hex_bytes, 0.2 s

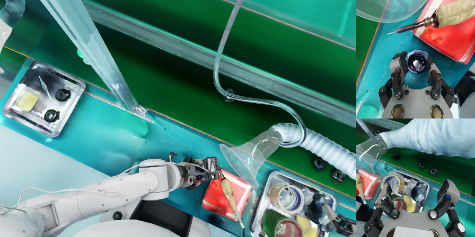R 476 734 -81, 0 61 79, 100 2 -2, 121. L 76 883 5, 58 81 9, 9 4 -99, 49. Camera 907, 0 98 22, 100 0 0

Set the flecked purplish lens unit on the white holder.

8008008008008008000007FF7FC7FE7FB8027F1EED
